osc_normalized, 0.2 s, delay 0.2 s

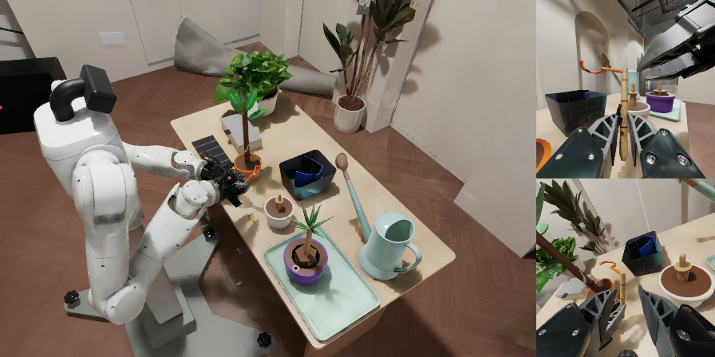R 388 -69 164, 84 34 -43, 14 -89 -43, 31. L 406 -21 99, 60 -80 7, -80 -60 0, 10. Camera 83 -829 1082, 31 59 -74, 89 -46 0

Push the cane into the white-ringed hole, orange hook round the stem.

[0.001, -0.002, 0.000, 0.000, 0.000, 0.000, 0.28, 0.000, 0.000, 0.000, 0.000, 0.000, 0.000, 1.00]
